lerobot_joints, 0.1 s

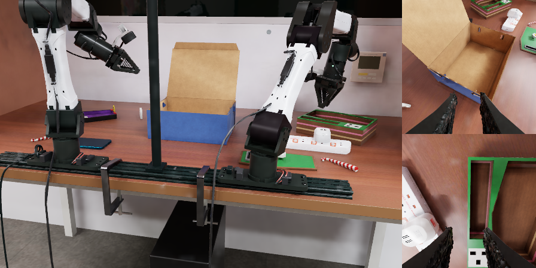R joints -26 132 125 -83 -9 -89, 413 -424 117, 8 14 -99, 89 -46 1, 31. L joints 12 81 65 -56 56 68, 308 178 219, 36 -77 -53, -91 -42 0, 24. Camera -749 -257 367, 93 19 -31, 20 -98 1
{"right_j1.pos": -26.2, "right_j2.pos": 131.6, "right_j3.pos": 124.7, "right_j4.pos": -82.5, "right_j5.pos": -9.3, "right_j6.pos": -88.9, "right_grip.pos": 35, "left_j1.pos": 12.3, "left_j2.pos": 80.8, "left_j3.pos": 64.7, "left_j4.pos": -55.5, "left_j5.pos": 55.7, "left_j6.pos": 68.3, "left_grip.pos": 27}

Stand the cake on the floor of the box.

{"right_j1.pos": -29.0, "right_j2.pos": 137.1, "right_j3.pos": 130.6, "right_j4.pos": -83.6, "right_j5.pos": -9.0, "right_j6.pos": -91.4, "right_grip.pos": 34, "left_j1.pos": 12.3, "left_j2.pos": 80.8, "left_j3.pos": 64.7, "left_j4.pos": -55.5, "left_j5.pos": 55.7, "left_j6.pos": 68.3, "left_grip.pos": 27}
